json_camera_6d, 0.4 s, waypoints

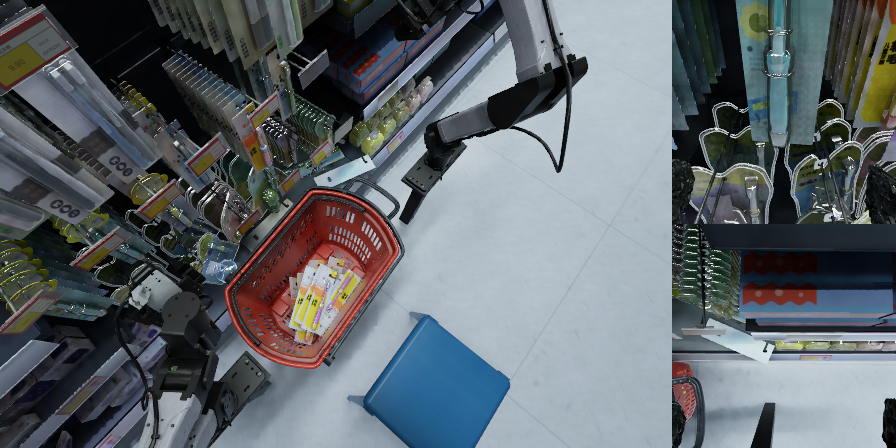R 165 -431 713, -37 2 93, 65 -71 27, 94. L -364 103 661, -73 -52 44, 67 -69 28, 85. Camera 1239, 0 -36 -93
{"right": {"position": [0.165, -0.431, 0.713], "rotation": [-0.662, -0.709, -0.245, 0.655, -0.705, 0.272], "gripper": 0.094}, "left": {"position": [-0.364, 0.103, 0.661], "rotation": [-0.157, -0.500, -0.852, 0.665, -0.691, 0.283], "gripper": 0.085}}

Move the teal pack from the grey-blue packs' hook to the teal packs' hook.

{"right": {"position": [0.165, -0.431, 0.713], "rotation": [-0.662, -0.709, -0.245, 0.655, -0.705, 0.272], "gripper": 0.094}, "left": {"position": [-0.367, 0.139, 0.661], "rotation": [-0.166, -0.554, -0.816, 0.705, -0.645, 0.295], "gripper": 0.084}}
